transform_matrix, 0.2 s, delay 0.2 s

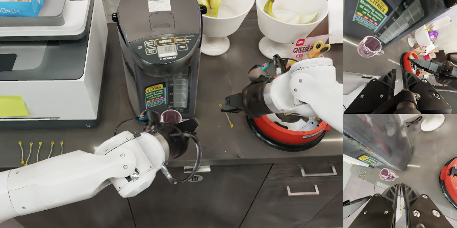R 520 -151 154, 39 50 -77, 25 -86 -44, 0. L 454 -63 166, 62 -57 -54, 8 -64 76, 12. Camera 17 12 869, 57 -3 -82, -6 -100 0
right matrix: 0.884 0.251 0.394 0.520 0.022 -0.864 0.503 -0.151 0.467 -0.436 -0.769 0.154; gripper: 0.000
left matrix: 0.784 0.081 0.616 0.454 0.513 -0.642 -0.570 -0.063 0.349 0.763 -0.545 0.166; gripper: 0.012

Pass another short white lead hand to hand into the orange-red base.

right matrix: 0.844 0.338 0.416 0.542 0.133 -0.884 0.448 -0.182 0.519 -0.323 -0.791 0.155
left matrix: 0.783 0.091 0.615 0.466 0.487 -0.706 -0.515 -0.010 0.387 0.703 -0.597 0.160; gripper: 0.013
